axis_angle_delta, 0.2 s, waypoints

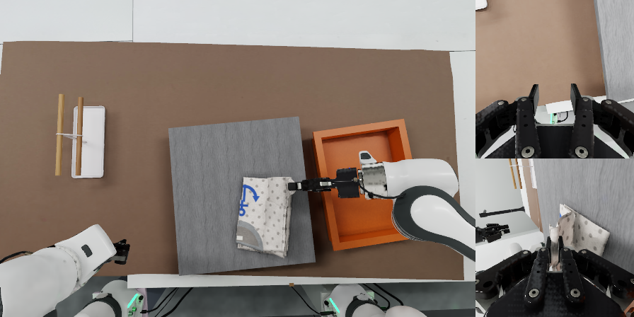R 418 -160 179, -8 90 -43, -4 -43 -90, 12. L 279 292 239, 0 0 -100, -16 -99 0, 44. Camera 433 -1 884, 9 -1 -100, 1 -100 1

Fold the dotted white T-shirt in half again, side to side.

right position: -1.6 0.2 -1.0; rotation: 0.35 -0.85 0.39 4.5; gripper: 0.0
left position: 0.0 0.0 0.0; rotation: -0.45 -0.03 -0.89 0.6; gripper: 4.4
